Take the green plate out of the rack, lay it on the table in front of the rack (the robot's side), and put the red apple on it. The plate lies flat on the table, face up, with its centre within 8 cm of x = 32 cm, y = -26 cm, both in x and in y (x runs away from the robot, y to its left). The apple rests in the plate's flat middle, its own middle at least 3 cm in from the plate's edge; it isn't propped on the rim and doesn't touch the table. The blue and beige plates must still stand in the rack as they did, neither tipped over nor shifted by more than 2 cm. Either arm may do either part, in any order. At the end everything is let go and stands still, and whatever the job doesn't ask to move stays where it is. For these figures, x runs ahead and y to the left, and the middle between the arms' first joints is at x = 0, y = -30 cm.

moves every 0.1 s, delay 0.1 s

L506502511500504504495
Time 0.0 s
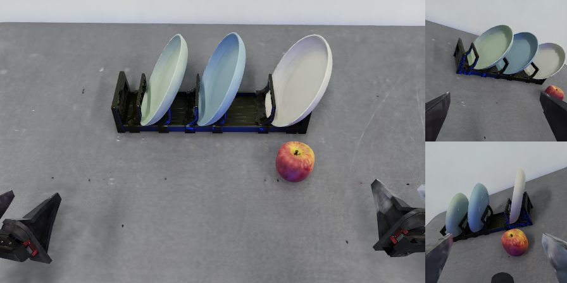C551 R558605316467513593585547523091 L442612316540519590587461470090

L511504522500509507495
L520505540501516513489
L527504552503522517491
L530500560505525519486
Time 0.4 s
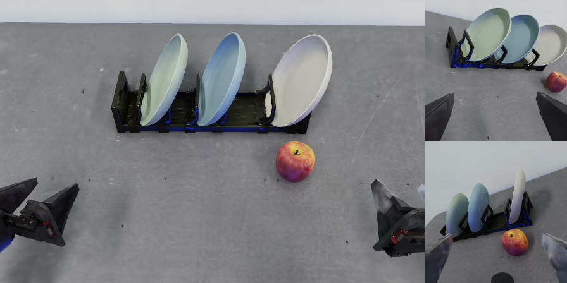C551 R558605316467513593585547523091 L447618326549530582586467461081

L531499561506526520490
L532503560505527520486
L531508559503527520490
L529511554501525520487
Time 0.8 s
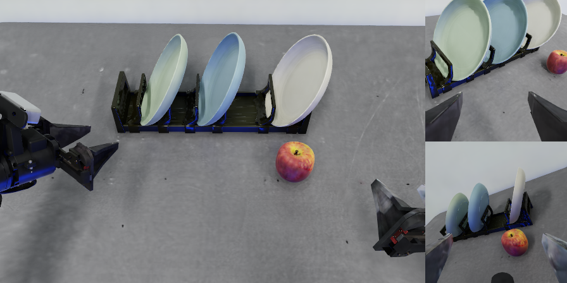C551 R558605316467513593585547523091 L459620350564541565574487434064

L527513549500524519491
L520512534499518514492
L514511520498513509500
L507507507498508505500
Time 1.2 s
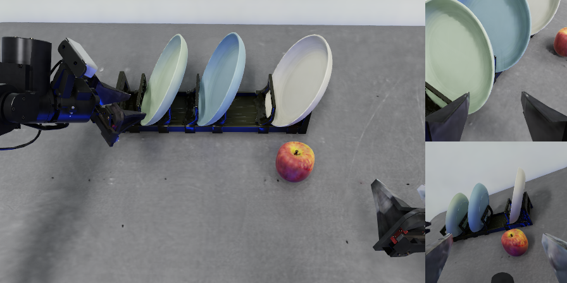C551 R558605316467513593585547523091 L468623368569554548556502417051

L503504501499504502500
L502503499
L502502500
L502502500
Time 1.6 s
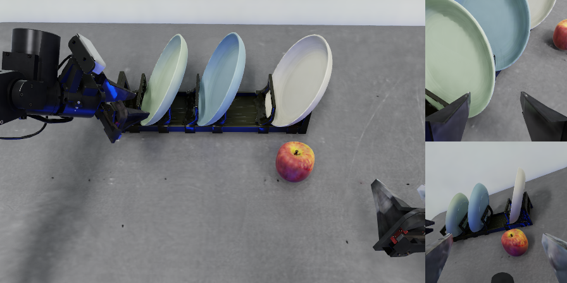C551 R558605316467513593585547523091 L469624369569557545553503415050

L501502500
hold
hold
hold
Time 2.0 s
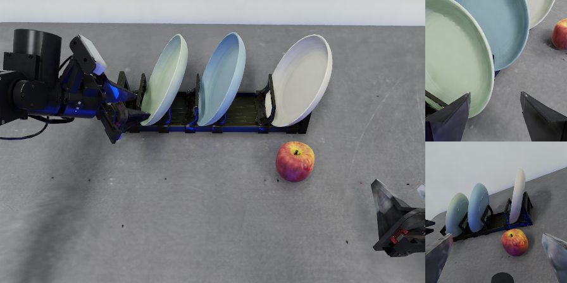C551 R558605316467513593585547523091 L469624369569557544552503415050

hold
L511506509500500500482
L522511519500501501482
L523515520500500501479
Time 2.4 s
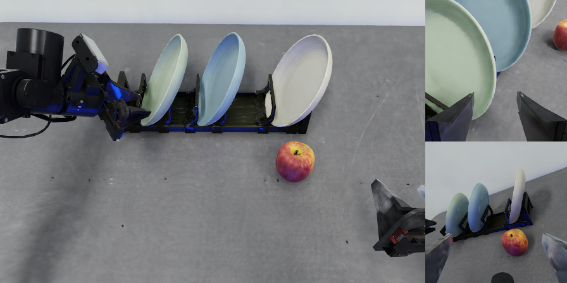C551 R558605316467513593585547523091 L471626371570557543551503414038

L520513516500499501488
L509507510501498500472
L502502506501498500477
L499499503501498500490
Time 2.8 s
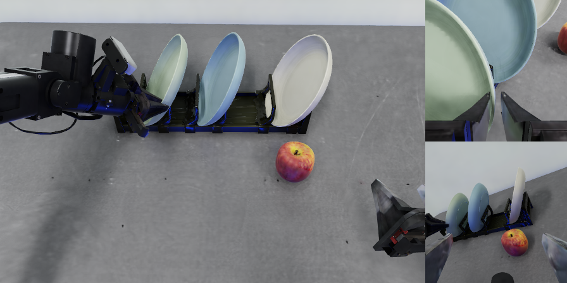C551 R558605316467513593585547523091 L478630375570557542550503413007

L499500502
L499500502
L499501502
L503490501
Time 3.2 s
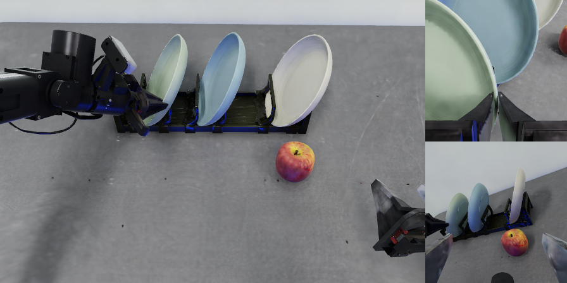C551 R558605316467513593585547523091 L479630375570557543551502414004

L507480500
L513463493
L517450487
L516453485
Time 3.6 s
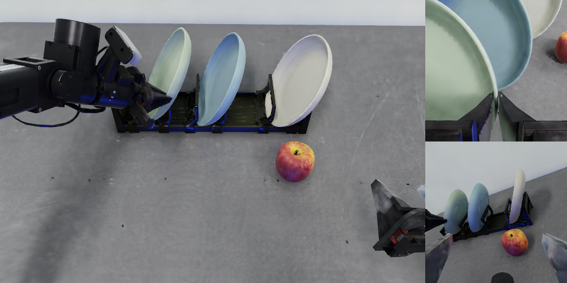C551 R558605316467513593585547523091 L481622374569558543552502414004

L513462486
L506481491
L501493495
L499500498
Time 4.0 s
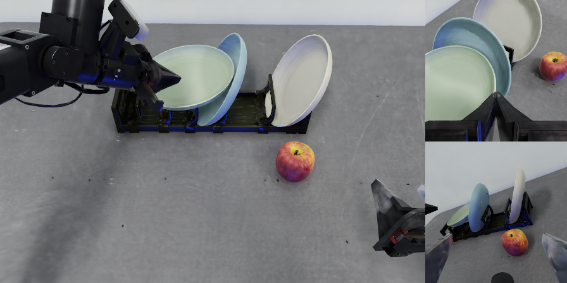C551 R558605316467513593585547523091 L486610370570557544551504414000

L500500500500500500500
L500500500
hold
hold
